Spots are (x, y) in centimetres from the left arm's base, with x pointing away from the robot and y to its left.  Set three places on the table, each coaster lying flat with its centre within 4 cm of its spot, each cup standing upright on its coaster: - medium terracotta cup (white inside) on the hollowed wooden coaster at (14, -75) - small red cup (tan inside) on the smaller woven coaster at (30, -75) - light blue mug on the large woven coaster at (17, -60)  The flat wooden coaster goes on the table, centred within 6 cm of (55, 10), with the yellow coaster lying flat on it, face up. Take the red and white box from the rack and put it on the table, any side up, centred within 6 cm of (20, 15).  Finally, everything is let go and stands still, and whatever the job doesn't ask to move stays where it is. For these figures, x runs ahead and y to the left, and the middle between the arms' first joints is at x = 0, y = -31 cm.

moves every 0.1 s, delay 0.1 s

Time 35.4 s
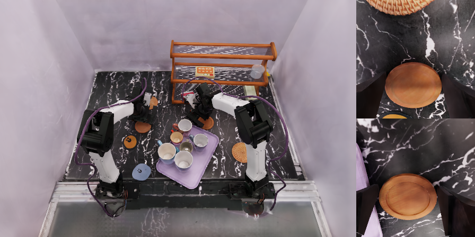C559 R525732392469593520552499585085 L448732391509592539597500476086

R516506488494504496500 L496507481492501501500
R516506488494504496500 L497507482493501501500
R516506488494504497500 L497507482493501501500
R516506488494504497500 L497507483493501501500
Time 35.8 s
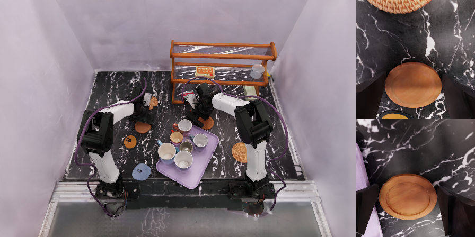C559 R525732392469593520552499585085 L447732391509592539597500476086

R516506488494504497500 L497507484493501501500
R516506488494504496500 L497507484493501501500
R516506488494504496500 L497507484493501501500
R515506488495503496500 L497507484493501501500
R515506488495503496500 L497507484493501501500
R515506488495503496500 L497507484493501501500
R515506489495503497500 L497507484493501501500
R514506489495503497500 L497507484493501501500
R514506489495503497500 L497507484493501501500
R513506489495503497500 L497507484493501501500
R513506489495503497500 L497507484493501501500
R513506489495503497495 L497506484493501501495
R513506489495503497495 L497505484493501501495
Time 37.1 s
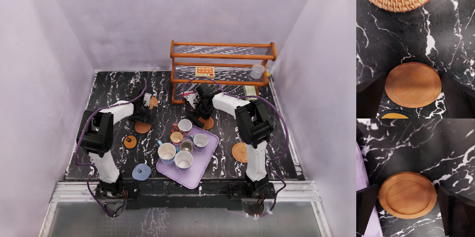C559 R525732391469593520552499585085 L447732390509592539597500476086

R509506492495503497495 L498505488493501501495
R506506495495503497505 L499505492493501501505
R503505497495503496500 L499504495493501501500
R501505499495503497500 L500503497493501501500
R501492500496503497500 L500489499494501501500
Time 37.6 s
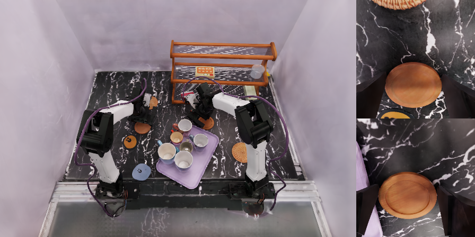C559 R526732391469593519552500585084 L447732390509592537597500476086

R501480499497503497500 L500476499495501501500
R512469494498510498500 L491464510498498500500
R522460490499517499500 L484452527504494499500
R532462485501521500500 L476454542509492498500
